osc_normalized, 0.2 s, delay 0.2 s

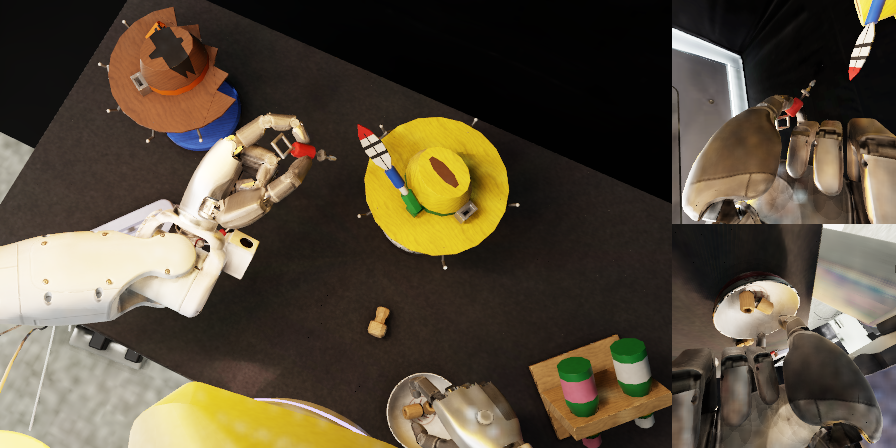R 231 -104 65, -18 38 -91, -91 -42 0, 33, tips -45 -72 196, -41 -115 199, -22 -78 100, -2 -81 93, 16 -87 81. L 433 169 327, 55 -81 18, 83 55 -8, 12, tips -40 84 187, -39 110 193, -20 79 100, 0 81 94, 18 85 83. Camera 246 37 955, 20 10 -98, 45 -90 0

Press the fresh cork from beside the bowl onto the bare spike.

[0.126, 0.165, -0.004, -0.033, -0.199, 0.325, 0.17, -0.003, 0.008, 0.002, -0.007, -0.015, 0.004, 0.000, 0.000, 0.000, 0.000, 0.000, 0.000, 0.000, 0.000, 0.000, 0.000, 0.000, 0.000, 0.000, 0.000, 0.000, 1.00, 0.000, 0.000, 0.000, 0.000, 0.000, 0.000, 0.000, 0.000, 0.000, 0.000, 0.000, 0.000, 0.000, 0.000, 0.000]
